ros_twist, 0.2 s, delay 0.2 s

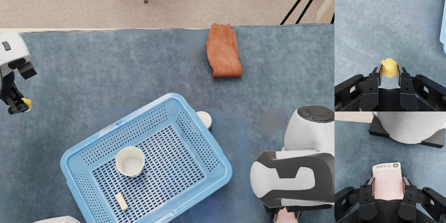R 171 -262 27, -48 -11 -87, -22 98 0, 45. L 329 399 175, 0 0 -100, -78 -63 0, 25. Camera 81 20 891, 35 5 -94, 13 -99 0

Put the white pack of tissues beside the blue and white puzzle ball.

right_twist: {linear: {x: 0.001, y: -0.005, z: -0.002}, angular: {x: 0.00, y: -0.01, z: -0.03}}
right_gripper: {position: 0.072}
left_twist: {linear: {x: 0.000, y: 0.000, z: 0.000}, angular: {x: 0.00, y: 0.00, z: 0.00}}
left_gripper: {position: 0.000}
